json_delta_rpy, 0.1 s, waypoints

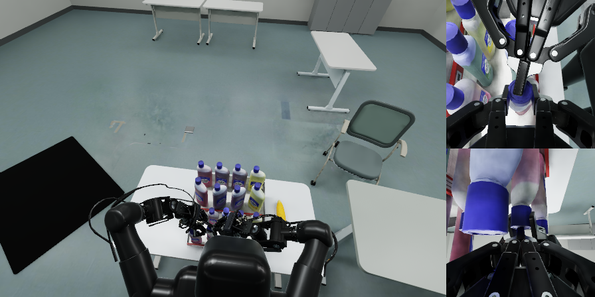R 312 74 207, 24 79 -56, -96 29 0, 0. L 313 84 183, -1 -64 -77, -100 2 -1, 30. Camera -42 8 1223, 65 4 -76, 9 -100 3

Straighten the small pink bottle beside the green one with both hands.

{"right": {"position": {"x": 0.1, "y": -2.9, "z": -3.0}, "rotation": {"roll": -0.9, "pitch": 0.2, "yaw": -0.6}}, "left": {"position": {"x": -2.2, "y": 0.4, "z": 5.9}, "rotation": {"roll": 0.0, "pitch": 0.3, "yaw": -0.2}, "grip": 0.12}}
